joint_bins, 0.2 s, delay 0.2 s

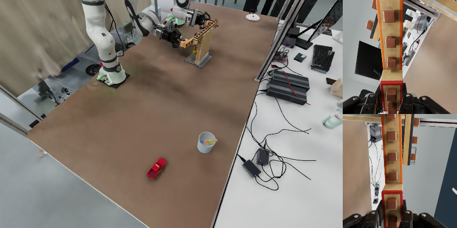R joints 66 10 3 -144 -97 95 60, 412 -200 254, 98 -21 -2, 3 8 100, 32. L joints -39 10 -18 -146 108 105 -88, 468 234 216, 97 19 -17, -8 -41 -91, 32. Camera 850 -1135 850, -29 50 -82, 87 49 -1

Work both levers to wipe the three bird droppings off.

128 128 128 128 127 126 118 1 128 128 128 128 128 125 136 1
